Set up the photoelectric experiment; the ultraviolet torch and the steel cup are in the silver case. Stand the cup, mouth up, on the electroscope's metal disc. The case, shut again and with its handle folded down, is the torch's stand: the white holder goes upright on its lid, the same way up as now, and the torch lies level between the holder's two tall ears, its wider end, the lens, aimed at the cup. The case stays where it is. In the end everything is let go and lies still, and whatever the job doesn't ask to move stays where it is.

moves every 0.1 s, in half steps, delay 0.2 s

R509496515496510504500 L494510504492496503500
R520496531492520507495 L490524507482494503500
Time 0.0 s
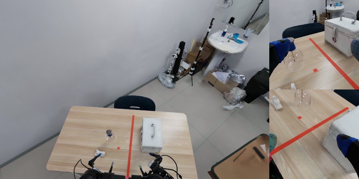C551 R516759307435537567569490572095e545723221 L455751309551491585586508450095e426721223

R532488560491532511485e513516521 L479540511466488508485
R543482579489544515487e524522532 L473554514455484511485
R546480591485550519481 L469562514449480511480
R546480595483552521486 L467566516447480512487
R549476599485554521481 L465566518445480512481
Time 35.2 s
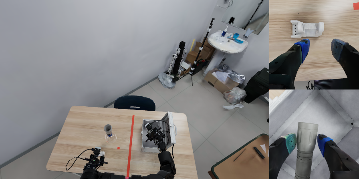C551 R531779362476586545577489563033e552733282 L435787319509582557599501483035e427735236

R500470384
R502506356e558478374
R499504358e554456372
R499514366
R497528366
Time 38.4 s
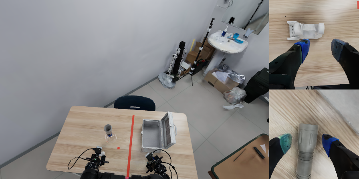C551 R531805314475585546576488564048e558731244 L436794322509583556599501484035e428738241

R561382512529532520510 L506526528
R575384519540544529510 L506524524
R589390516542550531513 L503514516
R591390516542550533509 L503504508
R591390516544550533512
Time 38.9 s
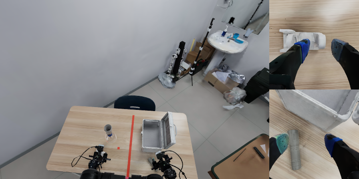C551 R546778318477564574594494534060e562719234 L437801327508582556599501485035e430742246

R589392514542550533508
R570412533534540526500
R552430553527530518500e485536511
R520460565516514505489e500542532
R502480566508504493489
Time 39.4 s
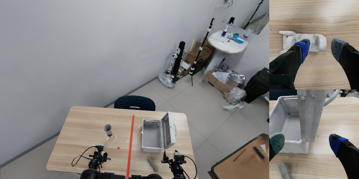C551 R565755325496533594599515499071e558717226 L437801328508582556599501485035e430742247

R477492542501492480489
R467490518500488470495
R460492505500488468500
R456492503500488468500
R450494503500484470500
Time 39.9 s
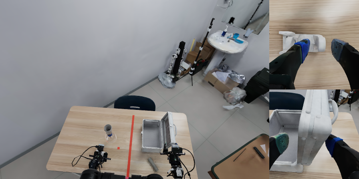C551 R563752334501530595600495500058e559721232 L437801328508582557599501485035e430742247

R450498501500484470500
R454500501500484468500
R454504501498484468500
R456508503498484470500
R456508503500484470500
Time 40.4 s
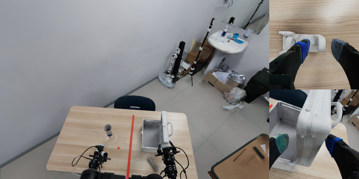C551 R553752335499530595593466512058e561721233 L437801328508582557599501485035e430742247

R458510503500484470500
R460512503500484470500
R462514503500484470500e497512510
R464514502502486468500e495514510
R468518502502488470500
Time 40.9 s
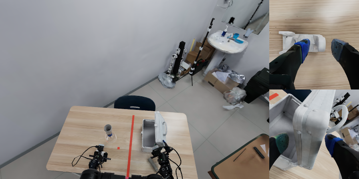C551 R543755335494530595577441524057e563722237 L437801328508582557599501485035e430742247

R468520502502486470500
R472524502502488470500
R474526502502488470500
R476526502502488470500
R480526503502488468500
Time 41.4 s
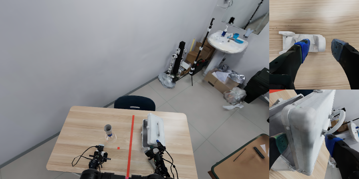C551 R534760336490530595554422531057e562725240 L437801328508582557599501485035e430742247

R480532503502488470500
R480536503504488470500
R482538503502492474500
R484536503503496480500
R492518503501498490500
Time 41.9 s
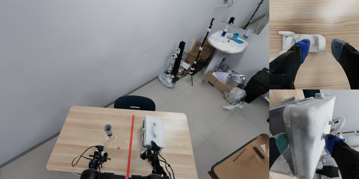C551 R529768336487531594526410534057e560729243 L437801328508582557599501485035e430742247

R498502502
R500492504
R500492504
R502492504
R502492504
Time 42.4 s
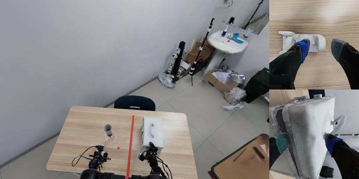C551 R527772336488533594521409535057e558731244 L437801328508582557599501485035e430742247

R500494504
R500494504
R500494504
R500496502
hold
hold
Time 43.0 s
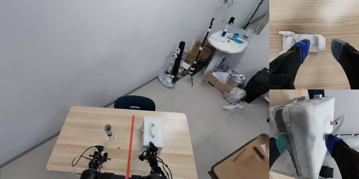C551 R527771336488533594522409535057e558731244 L437801328508582557599501485035e430742247

hold
R499496482 L502500500500500500466
R497494462 L504500500500500500466
R491488451495504512491 L504500502500500500480
R484488445486510527491 L502500500500500500492
R472466476476522556473 L500498500502500500492
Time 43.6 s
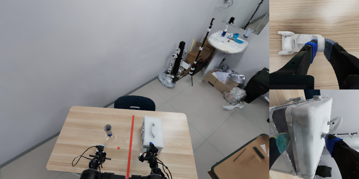C551 R527768332488530595525409532054e558730242 L438801328509582557599501484010e430742247

R464458500465532576478 L500500500500500500492
R467462550471542582474 L500480496
R475482582475548580485 L502460496
R487504609477554572486 L520424501502512500492
R494520623476554568493 L532404496500522500492
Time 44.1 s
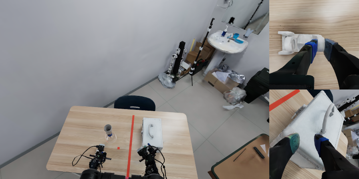C551 R522759337496545589582451529016e550735245 L439797328509582557599500483010e429742247

R496526617480550559494 L560396504502542500492
R499526606479546553500 L583402509502558500492
R518518561484526533495 L595402518504566500492
R542504525491510515500 L596398526508566499492
R560498498494502502500 L592398528508566499492
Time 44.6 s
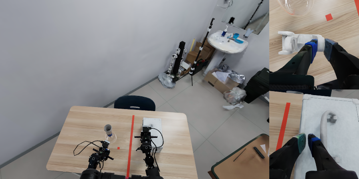C551 R523761364506558581600499494000e532746268 L455775327530584546586498449010e425741254

R561496490e544492495 L592398530510564499492
R581506489496504494500e547492487 L580406531510556499492e483478637
R585526486493504492500 L572416527510548499492e475458630
R573544483490502497500 L542440523508534503492
R555550480488498501500 L527454520508524501492
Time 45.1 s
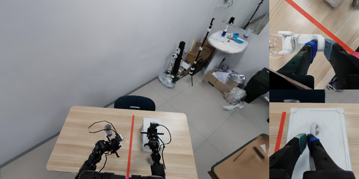C551 R538756365507555583600500492000e538744271 L478755330551582526548498412010e422741279

R535550482488496501500 L513474513504512500492
R521546485490496501500 L504488506e475472522
R513542489494496500500 L498498502e469472514
R509540489 L492500503
R501530490494498500500 L494498504
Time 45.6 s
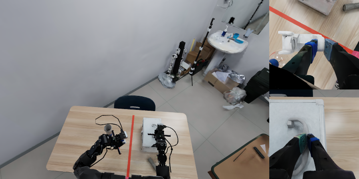C551 R548763364507558581600499492000e542743268 L482750332553582522538500407010e419735291

R497522492494498500500
R494514494
R494514494
R494514494
R492514495
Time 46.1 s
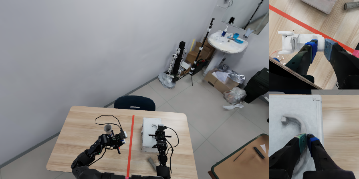C551 R549765363507559580600499492000e542743268 L482749332553582523538501408010e417733292

R494512494
R496508496
R498506498
hold
hold
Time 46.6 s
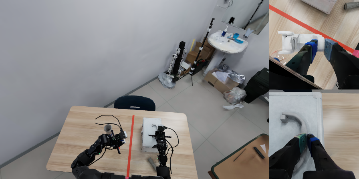C551 R549766363507560580600499492000e542743267 L482749332553582523538501408010e417733292

hold
R497486488 L520500503500506500492
R496470476 L542500505500514500492
R492464442504492502514 L587498512502528500492
R494458416510486501508 L619496518504538498492e574476581
R492482386512478499513 L642500519502548496492e588462586
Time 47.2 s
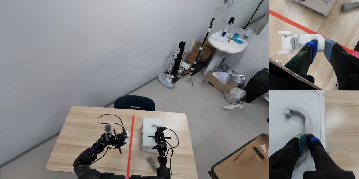C551 R547763357504560580600500495003e543742260 L489751333554583517531499405010e423732297

R488494379514474499507 L640504525504552498492
R487514371510472499515 L628506522504546498492
R488516373508472497511 L617508512504542498492
R490542380493470492515 L587506508502530498492e572452533
R491564390481466489510 L564504504502522500492e552452527
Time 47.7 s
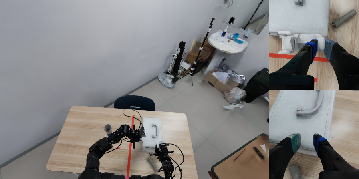C551 R543764327484553583598500519024e546734234 L518755338557582495492499400010e443726311

R494588414467466486512 L530496506504512500492
R499604432459468481508 L512494503
R497596450461472483508e552490531 L504496498
R496580464467476486505e551494537 L504498498e493478513
R500558476477482487505 Le493474514
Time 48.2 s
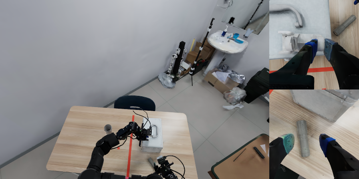C551 R540786306470576558588499547041e550724225 L526756339557582490483500401010e451719315

R499540484483488491500 L498496504
R500518494492494497500 L496498504
R500502504e511496509 L500502500
R500498506e510494505
R500498506
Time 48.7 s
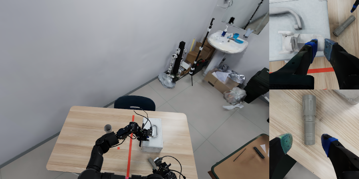C551 R540795301470585544584501555046e555724230 L526756339557582490482500402010e451717317

R500496506
R500496506
R500496506
R500496504
R500498504
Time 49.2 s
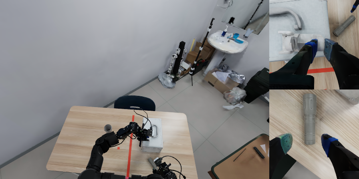C551 R540795301470585544584501555046e556724231 L527756338557582490482500402010e450717317

hold
hold
hold
hold
R500514500 L496508500
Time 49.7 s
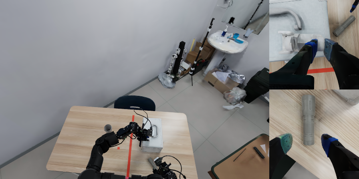C551 R541795301470585544584500555046e556724231 L527756338557582490482500402010e450717317

R500526500 L494518498
R500534500 L494524498
R498534500 L494528496
R496532500e507508518 L496524496
R496528498e509504515 L498522496
R500526496 L500516496500502502520
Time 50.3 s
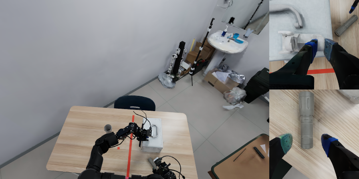C551 R540802303470584545584500555046e556727234 L526759339557581491483501401010e450718316

R500522498 L500510494500502502520
R500522498 L500506494498502500515
R496522498 L500506494
R498524498 L500488494
R496524498 L502468494
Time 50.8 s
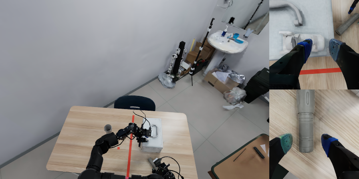C551 R541807302470584545584500555046e556728236 L525760340557582491483501401028e449718316

R496514496 L496432504500492498524
R496506498e508496505 L491404517502480496524
R496502498e510494505 L484402525504474496540
L480414525504470496532
L481436521504476496533
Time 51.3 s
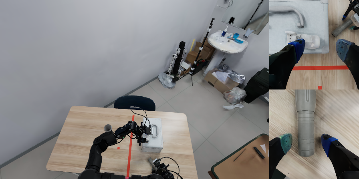C551 R540810302470584545584500555046e556730238 L524746340559581496494499400062e447714318

L487454515504484498518
L493476509502492500508
L498488502
L498496500
hold
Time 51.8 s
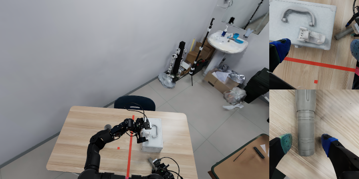C551 R540810302470584545584500555046e556729238 L522737343560580505507500400094e444711319

hold
R502500498500500500488
R502500498500500500488
R504500498500500500460
R504500500500500498465
R502500500500500498475
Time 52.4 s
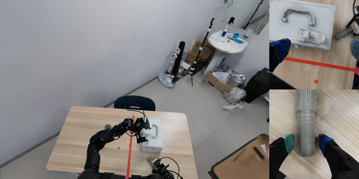C551 R540810302470584545583500555027e557729238 L522736343560580505507501400095e444711319

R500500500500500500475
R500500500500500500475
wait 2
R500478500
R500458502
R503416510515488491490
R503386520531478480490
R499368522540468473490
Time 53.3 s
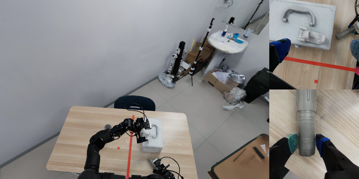C551 R541802302471584546582497557026e559723235 L522736343560580505507501400095e444711319

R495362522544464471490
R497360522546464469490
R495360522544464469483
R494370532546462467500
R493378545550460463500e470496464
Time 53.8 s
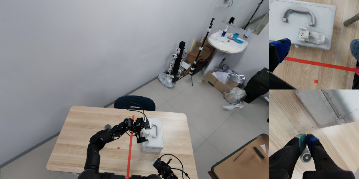C551 R542769308475569568557454568000e564706228 L522736343560580505507501400095e444711319

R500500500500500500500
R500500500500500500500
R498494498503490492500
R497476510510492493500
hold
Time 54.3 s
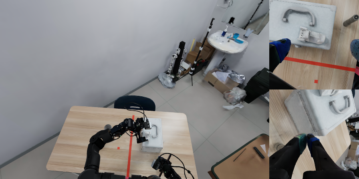C551 R541757312473560575539436566000e562703224 L522736343560580505507501400095e444711319

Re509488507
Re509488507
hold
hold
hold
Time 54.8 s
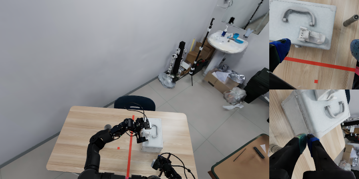C551 R540757312472561575538436566000e562702224 L522736343560580505507501400095e444711319

R506510496501506510514
R509520489501512520507
R519544477498522534512e462536474
R524556470499530546507e452550471
R530564468500536554518
R532568468500536556513
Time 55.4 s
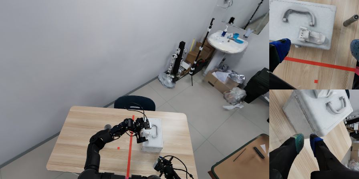C551 R543762309470553579560446559014e558706222 L522736343560580505507501400095e444711319

R532570466498536556519
R532570466498536556513
R526562468497530548516
R524556470499526542510
R517540479500520530509
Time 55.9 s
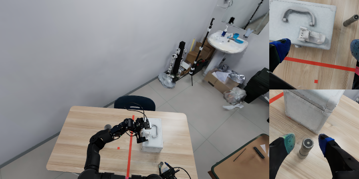C551 R550777302472538588592483536041e551716221 L522736343560580505507501400095e444711319

R511532483497514520505
R503516492499506512500
R502508496
hold
hold
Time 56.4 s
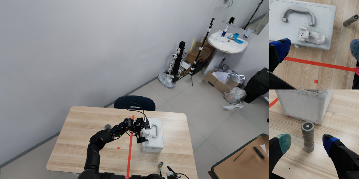C551 R553782299475534591596499527050e549721222 L522736343560580505507501400095e444711319

R498502498
hold
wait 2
R498512506
R497524514
R495528522
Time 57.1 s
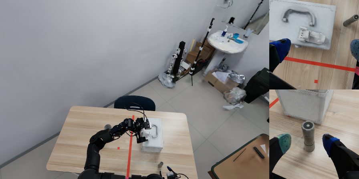C551 R552783299475534591596499526050e549723223 L522736343560580505507501400095e444711319

R496528524
R494524526
R494522524
R494520524
R493520522
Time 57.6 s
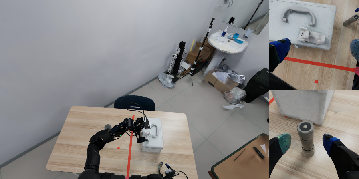C551 R551789305475532591596500526050e548728228 L522736343560580505507501400095e444711319

R495512514
R498506504
hold
hold
hold
